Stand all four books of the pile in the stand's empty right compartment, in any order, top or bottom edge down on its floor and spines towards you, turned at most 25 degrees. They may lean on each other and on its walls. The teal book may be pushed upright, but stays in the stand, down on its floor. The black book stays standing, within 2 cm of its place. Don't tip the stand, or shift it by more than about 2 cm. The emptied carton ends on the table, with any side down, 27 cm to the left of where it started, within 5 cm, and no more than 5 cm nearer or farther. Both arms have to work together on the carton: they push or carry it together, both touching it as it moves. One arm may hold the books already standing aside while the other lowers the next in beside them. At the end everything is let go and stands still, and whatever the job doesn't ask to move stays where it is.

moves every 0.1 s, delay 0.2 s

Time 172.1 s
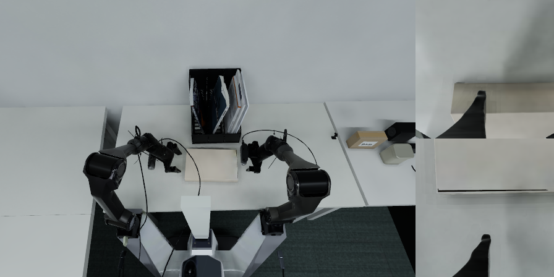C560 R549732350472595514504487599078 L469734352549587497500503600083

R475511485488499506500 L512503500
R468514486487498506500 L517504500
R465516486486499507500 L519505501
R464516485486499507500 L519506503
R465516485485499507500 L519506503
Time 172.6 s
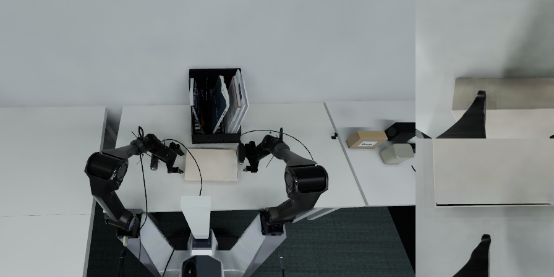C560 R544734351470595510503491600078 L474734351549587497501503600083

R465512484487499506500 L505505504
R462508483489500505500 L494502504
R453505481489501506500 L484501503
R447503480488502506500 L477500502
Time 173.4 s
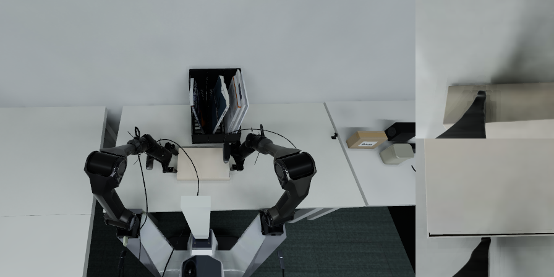C560 R527738354470595507501493600078 L462738353545589499501501600083

R448501479489501504500 L477493498
R449501479490501504500 L478493497497500499500
R446501480490500504500 L475494497497500499500
R449501480490501503500 L478494497496500499500
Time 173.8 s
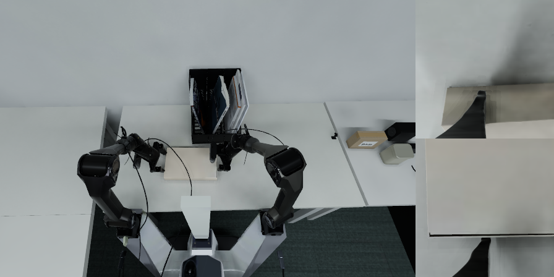C560 R514739353469595505502495600078 L449737354541591500502500600083

R447501480491501503500 L476494498497500499500
R445500480491501503500 L473493498497500499500
R448500480491501503500 L477494497496500498500
R447499480491501503500 L475494497496500498500
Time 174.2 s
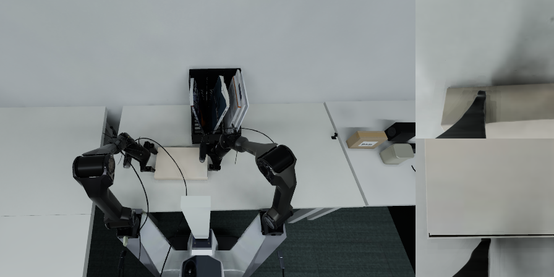C560 R502739354468595504501496600078 L436737354537593500501499600083

R445499480491501502500 L473495497496500498500
R450499479491501502500 L478496496496500498500
R448500479492501502500 L477498495495500498500
R446500479492501502500 L475499495495500498500
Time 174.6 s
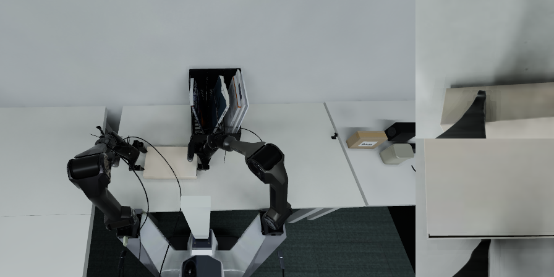C560 R489740355468595504502497600078 L424736355534594502501498600083

R453499479492501502500 L482499494495500497500
R452499479492501502500 L480499494494500497500
R449499480493501502500 L478500494494500497500
R446498480493501502500 L475500494494500497500
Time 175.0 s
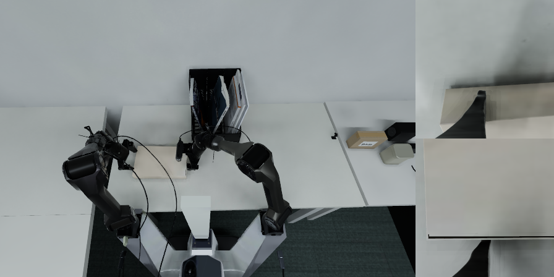C560 R478740355469595502502498600078 L413736356531595503501497600083

R447498479493501502500 L476500493494501498500
R453498479493501502500 L482501492494501497500
R458498479494501502500 L487501492494501497500
R471498478494501502500 L496501491494500496500
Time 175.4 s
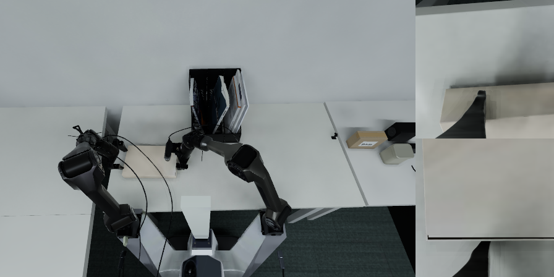C560 R466741355469595502502498600078 L400735357526596503501497600083

R482498478494501503500 L503501491494500495500
R499494478494501503500 L497498492494500494500
R511491478494501502500 L487495493494500494500
R511492479494500502500 L488495494495501495500
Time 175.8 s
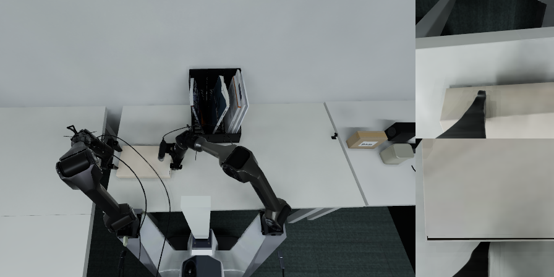C560 R462741355469595502502498600078 L396735356526597502501498600083

R515487481493499500500 L484488495497501500500
R520484481493499498500 L481481496498501505500
R520479482492499497500 L482474496498501508500
R517477480492498496500 L484469496499501510500
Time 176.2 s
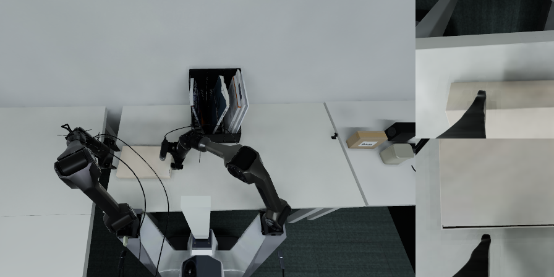C560 R464734354464593505504497600078 L393732356529596499500501600083

R513488479491498496500 L490478496499501507500
R510498479491498495500 L494488496498501504500
R508504481492498496500 L497496497
R507505482492498496500 L498498497
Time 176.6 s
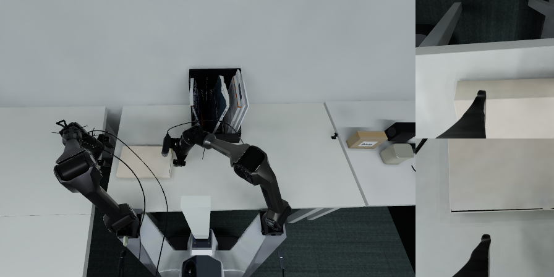C560 R466727354463593504504497600078 L389725356520598499500501600083

R507505482492498496500 L498498497
R507505482492498496500 L498498497
R507506481492498496500 L498498497
R506506481492498496500 L498498497
R506506481492498496500 L498498498
R506505481492498496500 L498499498
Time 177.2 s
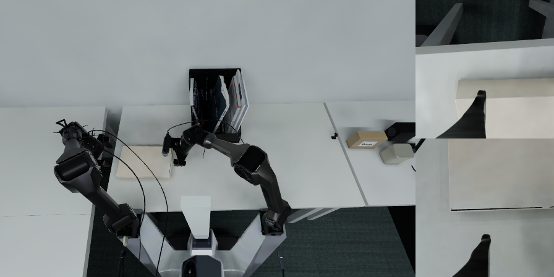C560 R466727354463593504505497600078 L389725355520598499500501600083

R506505481492498496500
R507506481492498496500
R507506481492498496500
R506505481492498496500
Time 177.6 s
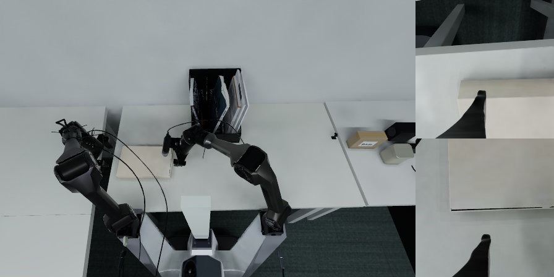C560 R466727354463593504505497600078 L388724355520598498501502600083

R506506481492498496500
R506506481492498496500
R507506481492498496500
R506505481492498496500
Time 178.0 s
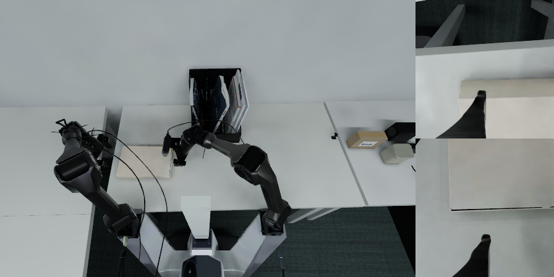C560 R466727354463593504505497600078 L388724355520598498501502600083

R506505481492498496500
R507506481492498496500
R506506481492498496500
R506506481492498496500
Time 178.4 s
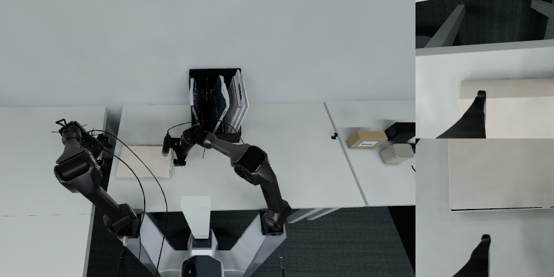C560 R466727354463593504505497600078 L388724355520598498501502600083

R506505481492498496500
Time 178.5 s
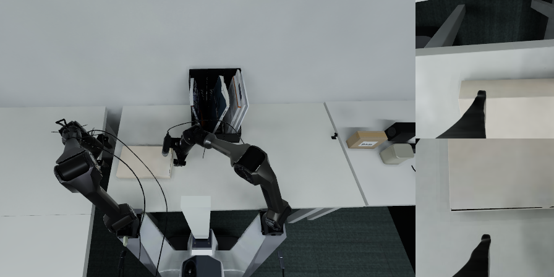C560 R466727354463593504505497600078 L388724355520598498501502600083

done
